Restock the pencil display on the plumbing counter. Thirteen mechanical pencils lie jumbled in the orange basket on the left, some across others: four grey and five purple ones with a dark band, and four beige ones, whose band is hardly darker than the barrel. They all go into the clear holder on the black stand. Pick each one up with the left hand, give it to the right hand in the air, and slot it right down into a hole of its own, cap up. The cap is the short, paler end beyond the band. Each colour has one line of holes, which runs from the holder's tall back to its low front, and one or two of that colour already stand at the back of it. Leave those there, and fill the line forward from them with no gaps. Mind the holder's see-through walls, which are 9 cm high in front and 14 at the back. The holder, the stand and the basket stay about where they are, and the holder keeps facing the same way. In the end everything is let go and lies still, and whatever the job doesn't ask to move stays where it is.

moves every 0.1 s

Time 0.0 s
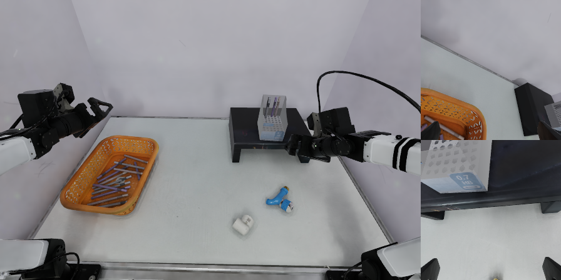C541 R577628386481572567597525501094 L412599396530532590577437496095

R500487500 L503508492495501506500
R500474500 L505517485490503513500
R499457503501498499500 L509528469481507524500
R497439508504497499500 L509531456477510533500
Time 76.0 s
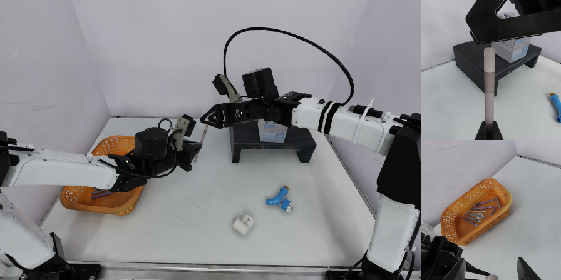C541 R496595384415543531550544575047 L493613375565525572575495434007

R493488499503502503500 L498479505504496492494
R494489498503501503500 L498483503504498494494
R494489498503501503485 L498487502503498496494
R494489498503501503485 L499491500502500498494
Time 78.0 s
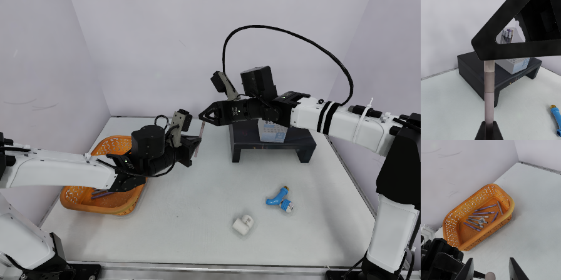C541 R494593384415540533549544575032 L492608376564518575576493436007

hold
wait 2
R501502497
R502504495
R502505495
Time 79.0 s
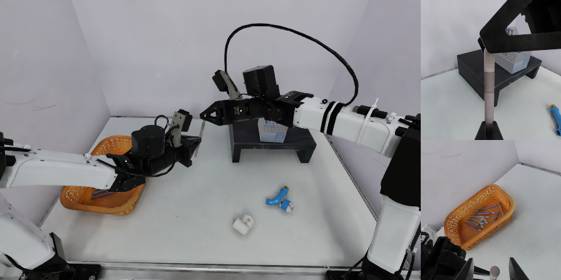C541 R495591383414539533549543575032 L492608376564518574576493436007

R498509499
R499508499
R498505499
R499503500
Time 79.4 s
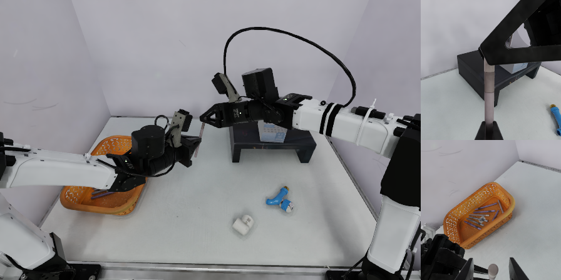C541 R494593383414540533549544575032 L492608376564518574576493436007

hold
hold
hold
R500502501
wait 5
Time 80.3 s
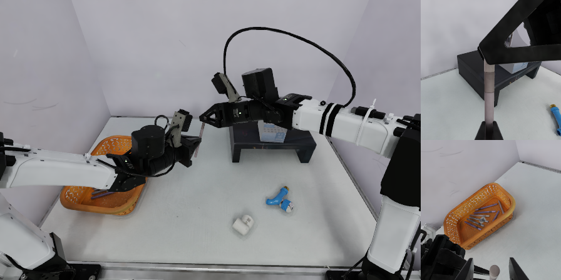C541 R494593383414540533549543576032 L492608376564518574576493436007

R500502501500501499468
R500501501500501499468
R500502500500500499483
R499501499500500500494
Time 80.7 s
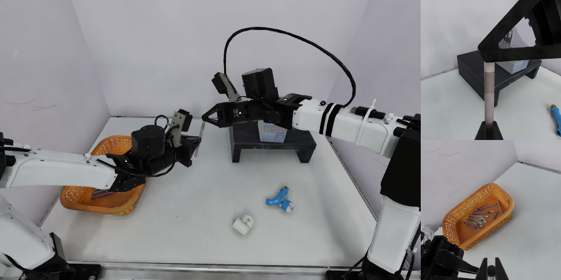C541 R494593383415540534550543575007 L492608376564518574576493436007

R499501499500499500494
R500501499500500499494
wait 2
L500500501500500499520
L500500500500500499520
L500500500500500499518
hold
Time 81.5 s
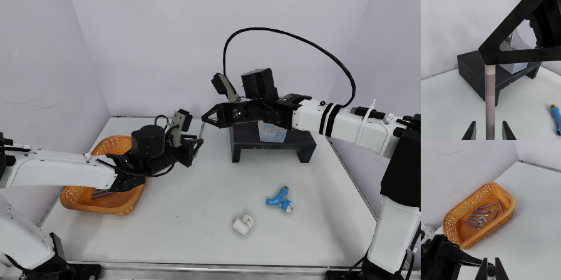C541 R494593383415540533550543575007 L492608376564518574576493436025

hold
hold
L492495491
L483489482
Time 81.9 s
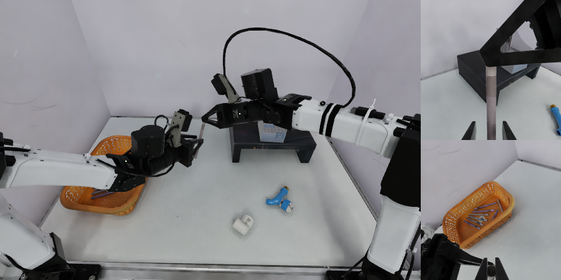C541 R494594382415541533550543575007 L492608376564518574576493436026

R515493504503501499494 L471493486498498506492
R531488507506502497494 L463497495496497512492
R558478512510504495494 L457519519492495525494
R581468515514506493494 L453544539487494536500
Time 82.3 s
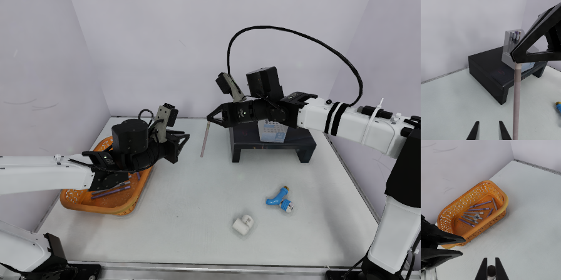C541 R502592385417543537553538575007 L480604377559523578580498440019

R596461516517506492494 L446556547482496543500
R597460513519505491494 L441560546478498545500
R592468509517503489494 L431563534473502544500
R588478508515502487494 L425562523469504542500
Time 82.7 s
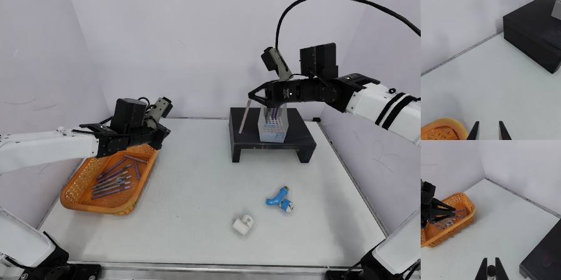C541 R532577392425539554564519575007 L460616396537554576582519446019

R583485512513501487494 L419558508464506537500
R579484515512500488494 L415553496460508532500
R565484529511498492494 L415545481458509525500
R552484540510497494494 L416539469456510519500
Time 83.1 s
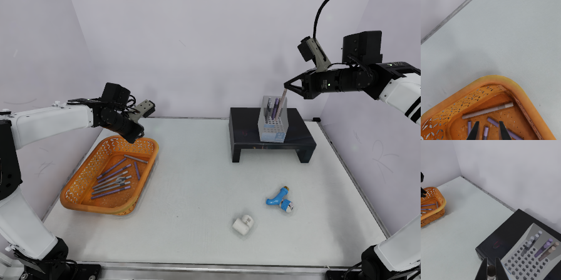C541 R558571400434539564570502571007 L432627403517582555576525440019

R533500553505495497494 L431531459459510513500
R520520560499494498494 L446525455462510507500
R511538554496494500494 L461525455466510503500
R506543544497495501494 L469527458470509501500
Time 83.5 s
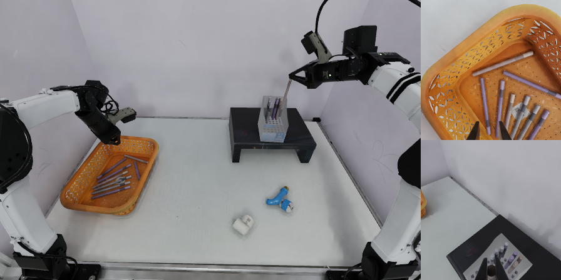C541 R565576418434541563569499573007 L413633397511595529573513433019

R504539531499496501494 L481530466476507500500
R504530528503497502494 L491531472482506499500
R506526521503497502494 L500521479487505498500
R508528517502498502494 L504515481490504498500
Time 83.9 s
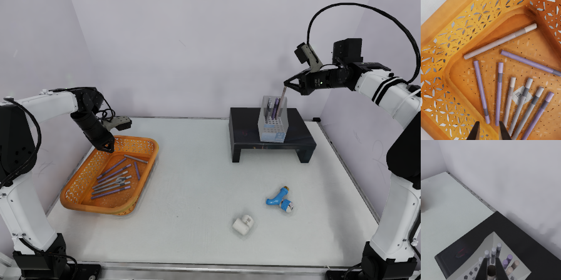C541 R566585425433541562568499574007 L408639393510598519570506429019

R509526512 L504512483491503498500
R508523509 L503512483491502498500
R507518507501498502494 L503511483491502498500
R506516506501498502494 L503511483491502498500
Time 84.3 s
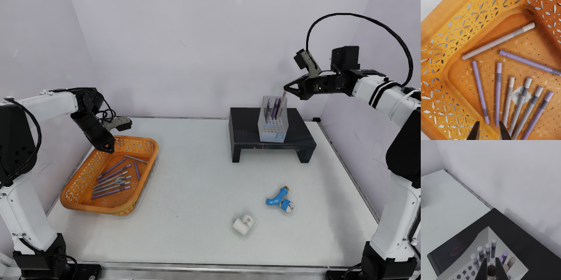C541 R567590427433540562568499574007 L408639393511598518569505428019

R505513505 L503511484491501499500
R504511504 L502508487493501499500
R504510503 L501504491496500499500
R504511503 L501500496
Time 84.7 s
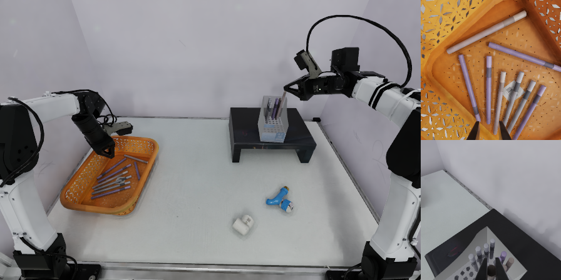C541 R568590427433539563567498574007 L409642389512599510569499427019

R504511503
R504510503 L500497501
R502507502 L499497502
R500504500 L499497502
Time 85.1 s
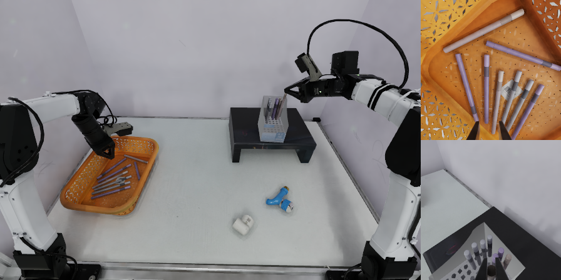C541 R569593428432539562567500574007 L409642388513599510569498427019

L499498502
R499498499 L500498502
R499498500 L500497502
R500498500 L500498502
R500498500 L500498502
R500498500 L500498502
R500498500 L500498502
R500498500 L500498502
R500498500 L500498502
L500498502
R500503501499500500494 L500511502
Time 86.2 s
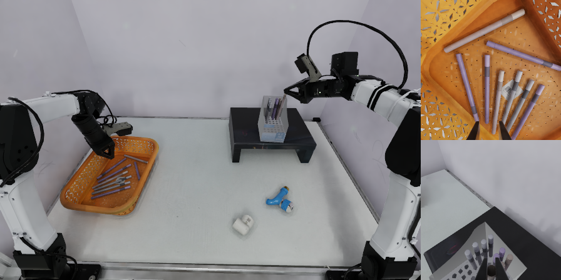C541 R569593428431539561566500575007 L409642389513599510569498428019

R500509503 L500525503501501501500
R500512504497500500494 L500539502
R500515504497500500494 L500547504
R500517505496500500494 L500543506
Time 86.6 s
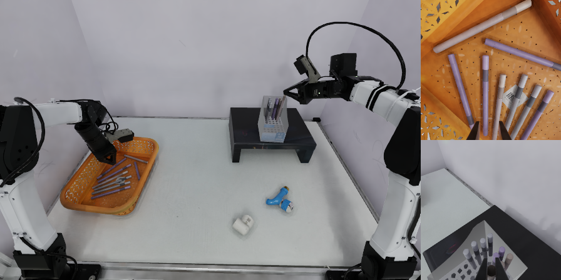C541 R569595429431540561566501575007 L409651388513599511569499427019

R500515504497500500494 L500538507
R500510503 L500531506
R500508502 L500527505
R500508502 L500526503
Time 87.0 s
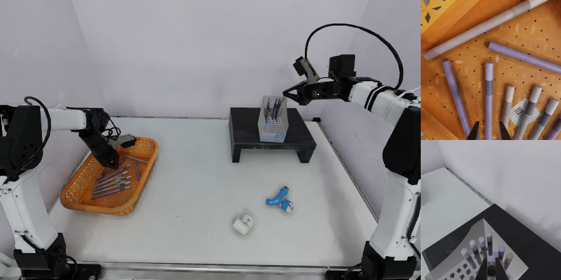C541 R569596429431540560566502575007 L409658389513598513569500427019

R500508502 L501527501
R500508502 L501524500
R500508502 L501521499
R500506501 L501517498
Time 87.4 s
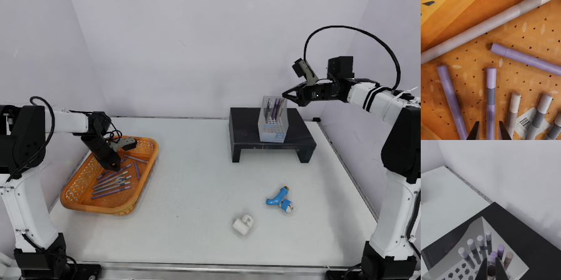C541 R569598430431541560566503575007 L409661390513598513569501427019

L501515498497501500500
R500498498 L501514497497501500500
R500497498 L501513497496501501500
R500497498 L501512496496501501500
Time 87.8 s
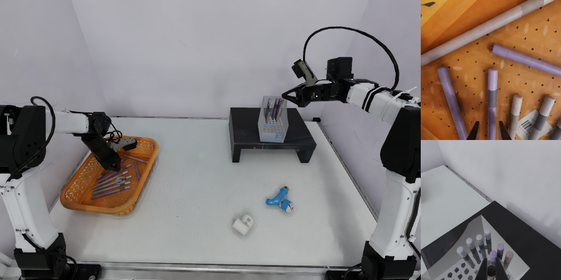C541 R569599430431542559566503575007 L409662390513598514569501427019

R500497498 L501512496496501501500
R500497499 L501511497497501501500
R500497498 L501506498
R500498499
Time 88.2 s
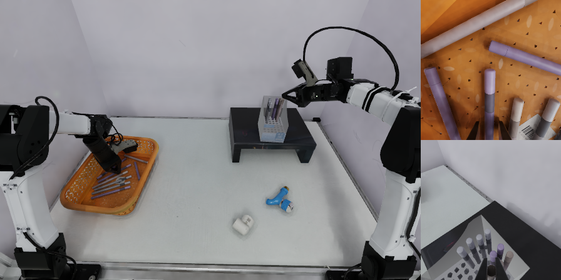C541 R569599430431542559566503575007 L409665389513599511569499427019

R500497499
R500497499
R500497499
R500497499
R500497499
R500497499
R500497499
R500497499
R500497499
R500502500 L499501500500500500482
R500506502499500500494 L499501500500500500482
R500508502 L500501498499500499492
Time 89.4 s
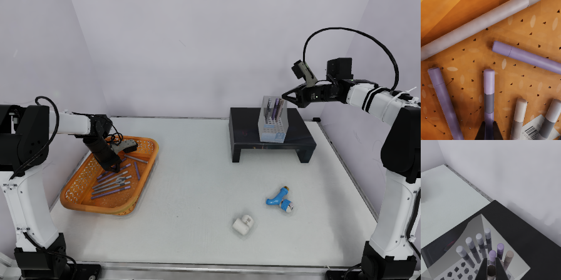C541 R569600430431542559566503575007 L408665390512599512568500427007

R500508503498500500494 L501501498499500499494
R500508503 L501486497499500499494
R500508503 L502471497499500499494
R500508503 L504445494500500498494
R500508503 L507418494502500497494
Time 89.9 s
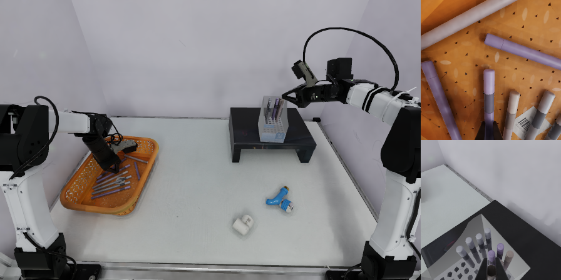C541 R569600429431542559566503575007 L408662388512599507568497427007

R500508503498500500516 L509398499511500491494
R500508503498500500516 L510389501518500485494
R500492503499500500540 L524402503520500484494
R500477503499500500527 L536417508521500484494
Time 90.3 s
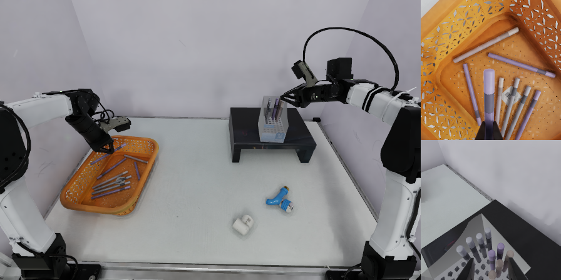C541 R569599430431542559566504575039 L411635390519595523568504427007

R491465494497499501517 L554433517522499488494
R482460485496499502500 L569440524523497490494
R465478465491497504500 L583440527527496488494
R450491450488496506500 L584438529531493486494
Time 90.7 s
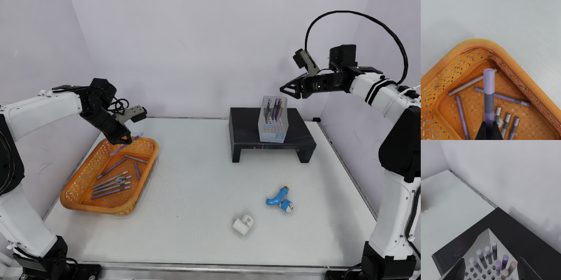C541 R565591427430543557565507575048 L432626393527590535565510425007

R436494434487495508500 L581437525532490482494
R431489428489496509500 L580439518532489478494
R432485430491497510500 L580446506529489473494
R434485435492499510500 L581448499528489469494
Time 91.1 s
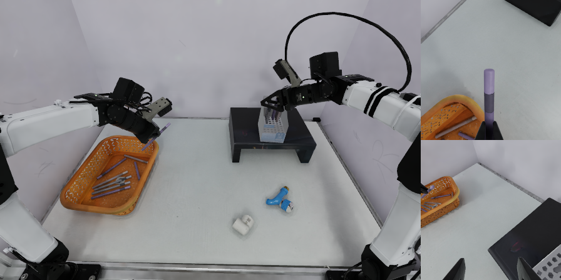C541 R542592403422546543557523579048 L459618393538575554568517429007

R435488439491499510500 L579448489526490463495
R436491440490500510500 L578443482524491458494
R437492445491501510500 L569441479522492456494
R439492449491502510500 L561438480520492456494
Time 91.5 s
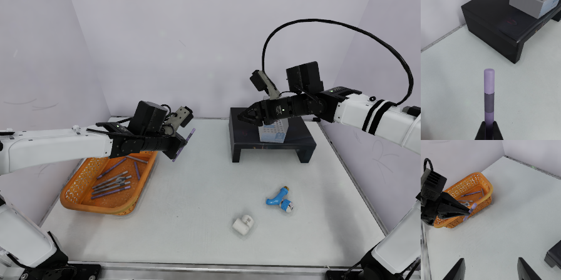C541 R521592382417545533551536579048 L482618382553556563572508431007

R443492471494503510500 L546439487517493461494
R447492490496504508500 L533441492514493466494
R452495514498505507500 L518445501512494473494
R452501530499505504500 L507453506509494479494
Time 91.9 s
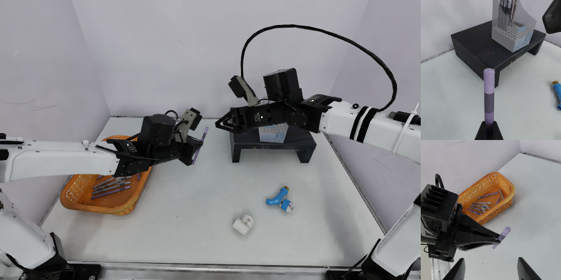C541 R507592374414543529547543577048 L493613377562540567574499433007

R457500533501505503500 L501461507507495485494
R465497528502504503500 L499466505506496488494
R478491516503503504500 L499470504505497489494
R487487509504502504500 L499471503505497490494
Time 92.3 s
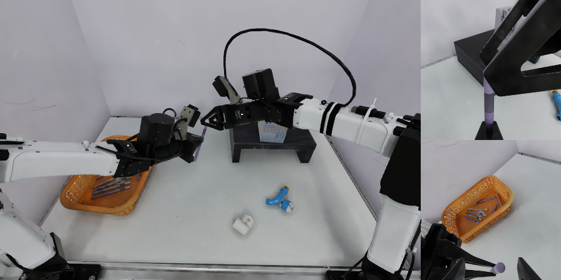C541 R496596382416544530550544575048 L494609378563534570576496435007

R492487506504502504500 L499473502504498491494
R493488505504502503500 L499478501504499494494
R493488505504502503484 L499484500503499496494
R493488504504501503484 L500491500
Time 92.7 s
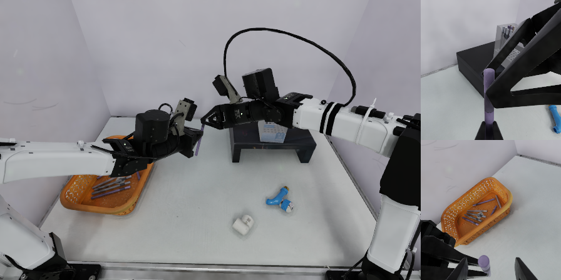C541 R496595383416543532550544575038 L494603378563526573576493436007

R493489503503501503489 L500499500
R495494503 L500502500
R497500502 L500502500
R499503502 L501502500
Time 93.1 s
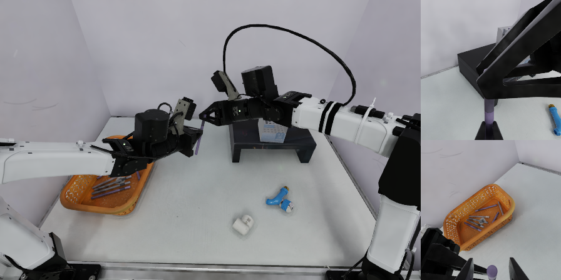C541 R494592384414540533549543575032 L493602379563526573577493436007

R500503500 L501502500
L501502500
L501502500
L501502500
L501502500
L500502500
hold
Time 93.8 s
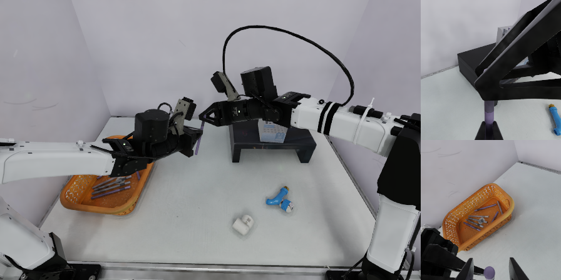C541 R494593384415540533550543575032 L493602379563526573577493436007

hold
hold
hold
hold
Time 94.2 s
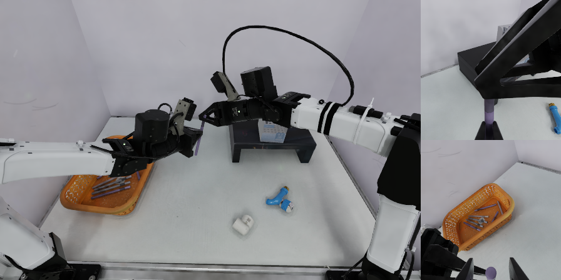C541 R494593384415540533550543575032 L493603378563527573577493436007

hold
hold
R501500500500500500468
R501500500500500500468
R501500500500500500483
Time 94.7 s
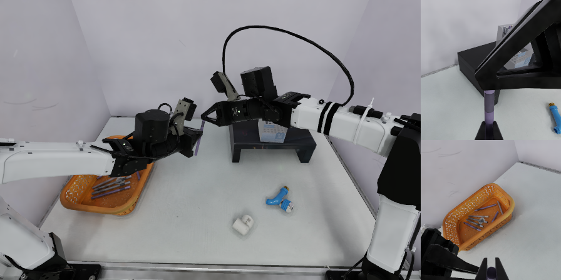C541 R494593384415540533550543575007 L493603378563527573577493436007

R501500500500500500494
R501500500500500500494
R501500500500500500494
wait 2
L501499500500501499520
L501499501500501499520
L501499500500501499518
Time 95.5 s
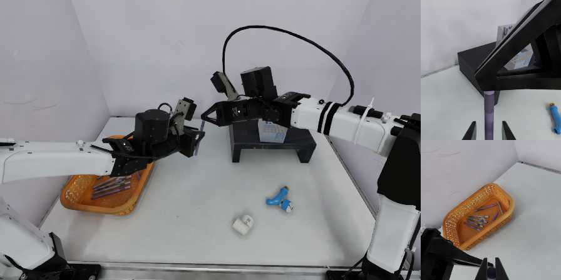C541 R494593384415540533550543575007 L493603379563527573577493436025

hold
hold
hold
L491495491
L482490482
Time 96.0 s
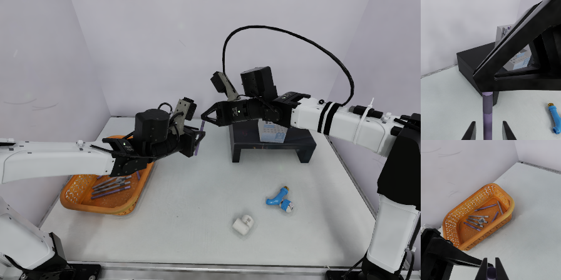C541 R494593384415540533550543575007 L494603378563527573576493436026

R516495503503501498494 L468494485499499506492
R531490506506502496494 L457503489497498513492
R556481510510504493494 L447527510493497525494
R577471514515506492494 L439553528489495535500
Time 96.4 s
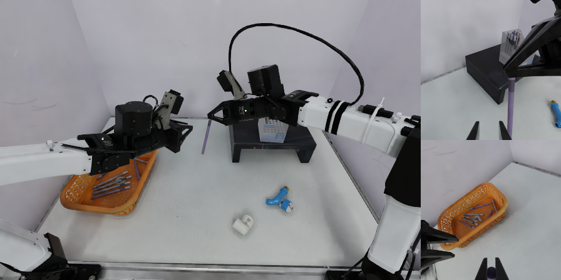C541 R502591386417542537553539575007 L482598378560530574578499438019

R590465515518506490494 L431568536484496542500
R591466513519505489494 L427568535481499544500
R587472511518503487494 L422566524477503543500
R583480510516502486494 L416565514473505541500
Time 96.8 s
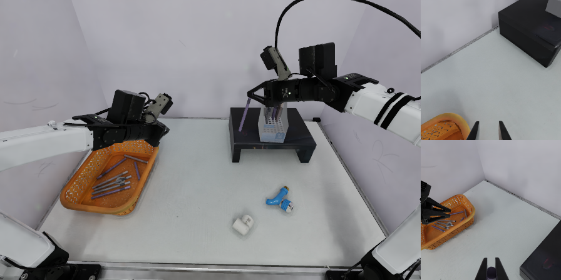C541 R531576393425538555564518575007 L460612393538559572579519442019

R578489515513501486494 L411561499469508536500
R573491520511500487494 L409558488465510532500
R557494534509498490494 L410551474462511526500
R543493546507496493494 L413545463460512521500
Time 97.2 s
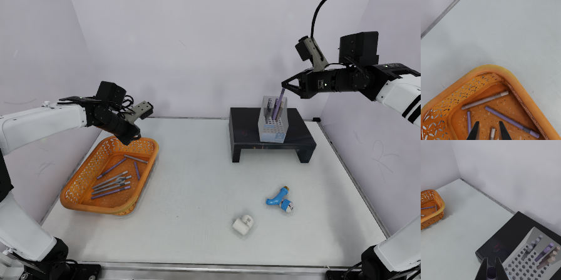C541 R556571401434538565571502571007 L432625397518583552572525435019

R525506556504493496494 L428537455462513513500
R515525560499493497494 L441530451464513508500
R507542551496493498494 L456530452468512503500
R502544542497494499494 L465531454472510501500
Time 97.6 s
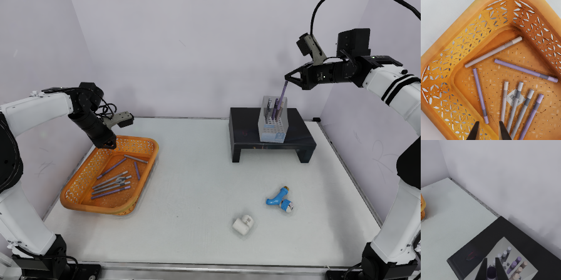C541 R563578419434540564569500572007 L412632390512595527566513426019

R501539530499495500494 L478533461478508500500
R501530527503496501494 L488534468483506499500
R503524521504496501494 L498527474487505498500
R504526516503496501494 L501523476488504498500
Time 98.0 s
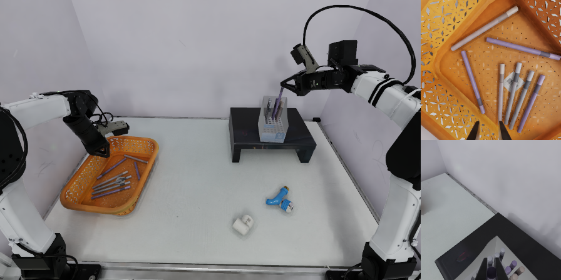C541 R563585425433540563568499573007 L407638386512598517562506422019

R505527512501497501494 L500516481490502498500
R504526509500497501494 L500513482491501498500
R503522508500497501494 L500512482492500498500
R502519507500497501494 L500512482492500498500
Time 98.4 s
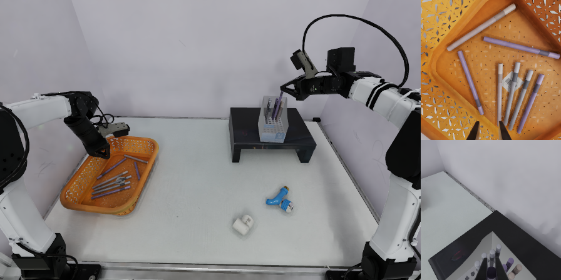C541 R564590427433540563568499573007 L407639386512598516561505421019

R502516506500497501494 L500511482492500499500
R501515505499497501494 L500508486493500499500
R501514505499497500494 L500504490495500499500
R501514505499497500494 L500502494
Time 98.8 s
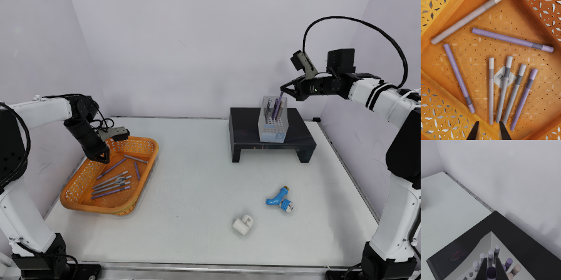C541 R564590427433539563568498573007 L407642382514599510561499421019

R501514505499497500494 L500501497
R501513504
R500508502
hold
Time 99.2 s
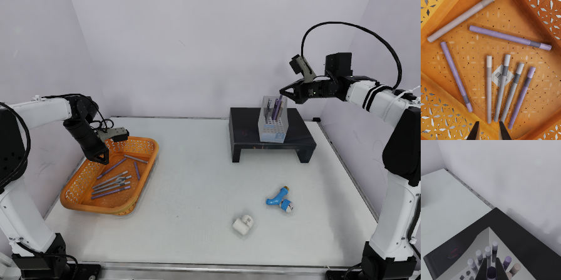C541 R565594428432540561567499574007 L407642381514599509561498421019

R498498499
R499498499
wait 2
R500500499
hold
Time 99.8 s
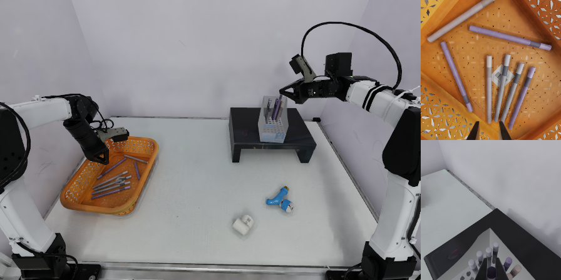C541 R565594428431539561566499575007 L407642381514599509561498421019

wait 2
R501498499
R500498499
hold
R500498499
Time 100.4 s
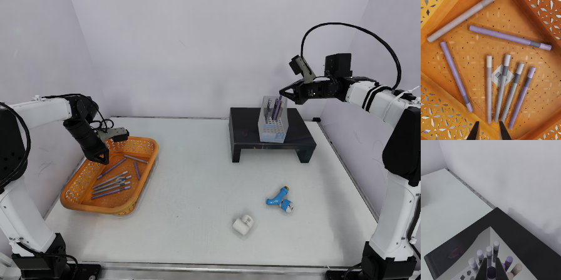C541 R565595428431540561566500575007 L407642381514599509561498421019

R501497499
R501497499
R501497499
R500497499
R500497499
R500496500
R500496500
R500496500
R500502501500500500494 L500513500
R500508502498500500494 L501526500
R500511503 L501540501
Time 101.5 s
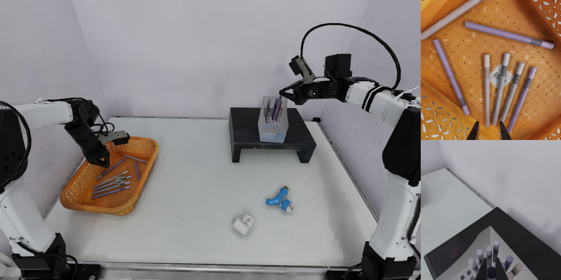C541 R565595428431540561566500575007 L407645380514599508561498421019

R500514504497500500494 L501545504
R500516504496500500494 L501536509504499501500
R500518505496500500494 L501525511506499501500
R500518505496500500494 L501515513506499501500
